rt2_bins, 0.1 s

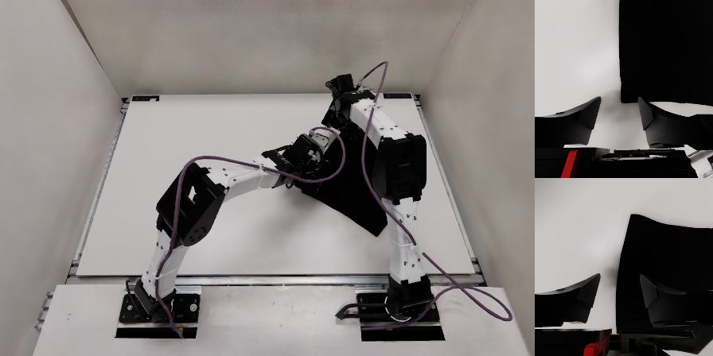R 562 -227 45, 51 -25 -82, -53 -85 -6, 76. L 369 -80 45, 54 -36 -76, -53 -85 3, 77. Camera -126 22 859, 52 1 -85, 0 -100 -1

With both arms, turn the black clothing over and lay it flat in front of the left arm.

0 128 128 125 128 128 128 31 128 128 125 128 128 128 30
